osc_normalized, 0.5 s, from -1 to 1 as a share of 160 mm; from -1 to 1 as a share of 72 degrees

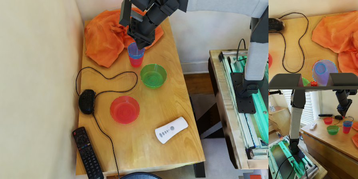R 456 -100 166, 53 -4 -85, -1 -100 4, 11. Camera 456 365 694, 3 -46 -89, -100 -6 0

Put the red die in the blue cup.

[0.132, -0.138, -0.124, 0.012, -0.018, -0.114, 1.00]
